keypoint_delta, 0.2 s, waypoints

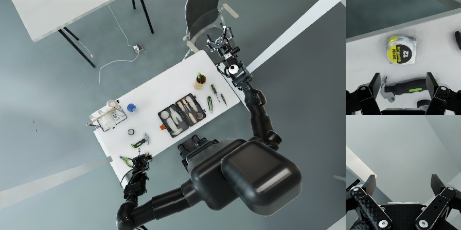R 234 709 615, -54 -27 80, 64 -75 18, 88. L -233 1107 -165, -9 94 32, -96 1 -29, 72. Camera 1180, -1 99 15, 100 1 0

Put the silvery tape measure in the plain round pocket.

L506514489506501500498501497
